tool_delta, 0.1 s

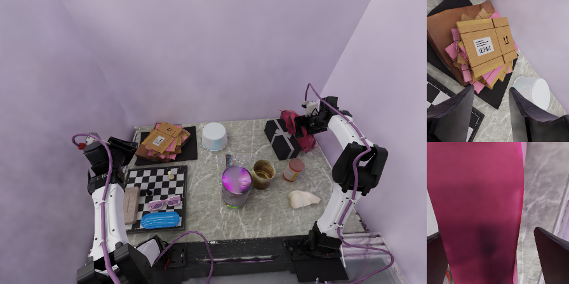R 456 689 603, -8 81 59, 97 -8 24, 87. L -355 562 429, -21 37 91, 59 -69 42, 40. Camera 826, -2 78 63, 100 3 0

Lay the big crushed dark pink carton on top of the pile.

R500500500500500500501 L520501465501502526501
